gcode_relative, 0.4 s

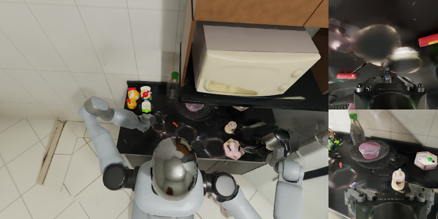R 294 -462 240, 73 32 -61, 38 -92 -3, 102. L 527 39 10, 53 -47 -70, 66 75 0, 13. Camera -113 34 1262, 49 1 -87, 6 -100 2

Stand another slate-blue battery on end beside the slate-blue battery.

T2 G91 G1 X0.2 Y-0.2 Z20.8 A0.3 B-0.1 C0.0 S0.0
